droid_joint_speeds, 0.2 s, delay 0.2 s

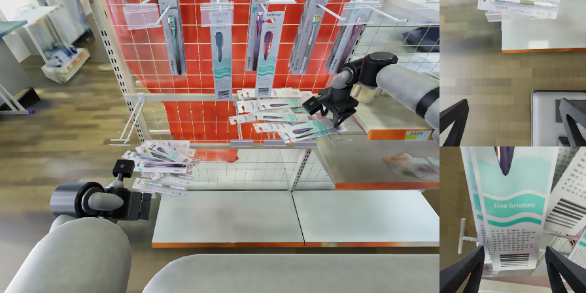R joints -50 32 -33 -62 -43 -11 -82, 631 -304 844, 6 -13 -99, 94 34 2, 59. L joints 34 34 29 -149 52 85 19, 360 309 755, 44 8 -89, 0 -100 -9, 89. Torso joints 701. Base. Camera 64 59 1296, 70 0 -72, 0 -100 0

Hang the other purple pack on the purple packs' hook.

[-0.05, -0.04, -0.08, 0.17, 0.03, -0.03, 0.09, 0.33, 0.00, 0.00, 0.00, 0.00, 0.00, 0.00, 0.00, 0.01, 0.000, 0.000, 0.000, 0.00]
